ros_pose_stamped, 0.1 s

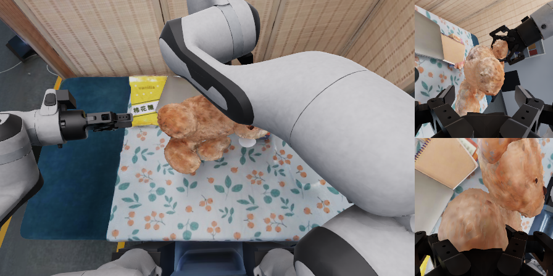R 491 -46 311, -25 -13 -96, -90 -33 28, 39. L 412 206 345, 23 -92 -30, -24 -36 90, 85. Camera 144 -13 896, 36 1 -93, 0 -100 -2
right_pose: {position: {x: 0.4915, y: -0.0458, z: 0.3106}, orientation: {x: 0.811, y: -0.567, z: -0.066, w: 0.125}}
right_gripper: {position: 0.0392}
left_pose: {position: {x: 0.4122, y: 0.2061, z: 0.3446}, orientation: {x: 0.806, y: -0.031, z: 0.167, w: 0.566}}
left_gripper: {position: 0.0850}

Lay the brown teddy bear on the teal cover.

right_pose: {position: {x: 0.4925, y: -0.0406, z: 0.3145}, orientation: {x: 0.807, y: -0.573, z: -0.070, w: 0.126}}
right_gripper: {position: 0.0001}
left_pose: {position: {x: 0.4122, y: 0.2062, z: 0.3447}, orientation: {x: 0.806, y: -0.031, z: 0.167, w: 0.566}}
